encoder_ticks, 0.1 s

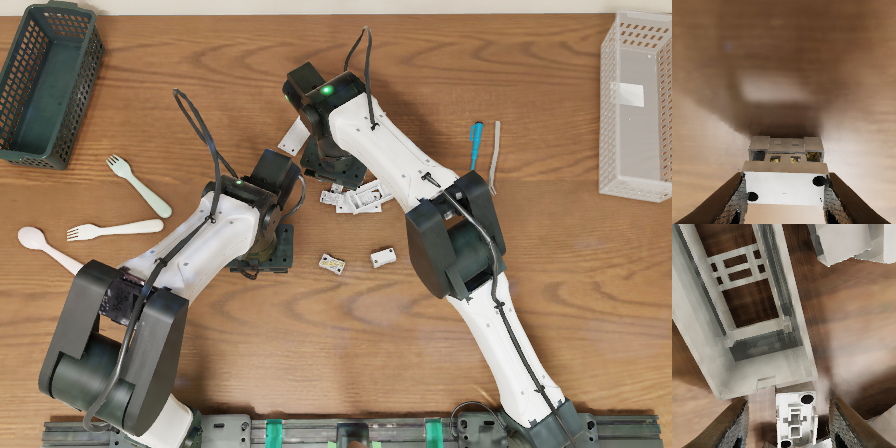R joints 34 149 132 -74 0 53, 415 21 17, -1 -2 -100, -33 -94 2, 40. L joints -24 100 58 -47 -1 -22, 267 139 36, 1 2 -100, -2 -100 -2, 36. Camera 26 34 899, 33 -1 -94, -1 -100 1
2439,3741,3551,1209,2053,2650,40,1771,3189,2706,1510,2036,1799,36

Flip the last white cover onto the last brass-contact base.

2439,3741,3551,1209,2053,2650,38,1771,3189,2706,1510,2036,1799,31
